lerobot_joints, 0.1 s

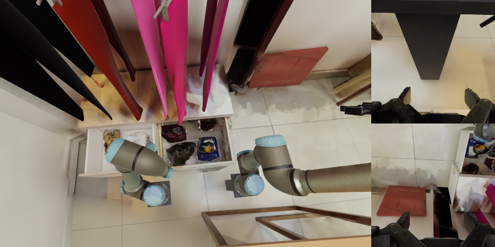R joints 1 -94 35 -33 -61 -91, 268 -577 1103, 48 0 -88, -4 100 -2, 88. L joints 64 -70 159 -154 -103 -22, 143 316 306, -49 1 -87, 0 100 1, 87. Camera 41 109 1764, 32 -3 -95, -10 -100 0
{"right_j1.pos": 0.5, "right_j2.pos": -93.9, "right_j3.pos": 35.3, "right_j4.pos": -32.7, "right_j5.pos": -61.1, "right_j6.pos": -90.6, "right_grip.pos": 100, "left_j1.pos": 64.1, "left_j2.pos": -69.6, "left_j3.pos": 159.1, "left_j4.pos": -153.5, "left_j5.pos": -102.5, "left_j6.pos": -22.4, "left_grip.pos": 100}

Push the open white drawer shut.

{"right_j1.pos": 0.5, "right_j2.pos": -93.9, "right_j3.pos": 35.3, "right_j4.pos": -32.7, "right_j5.pos": -61.1, "right_j6.pos": -90.6, "right_grip.pos": 100, "left_j1.pos": 64.8, "left_j2.pos": -70.0, "left_j3.pos": 158.6, "left_j4.pos": -153.7, "left_j5.pos": -102.2, "left_j6.pos": -21.8, "left_grip.pos": 100}
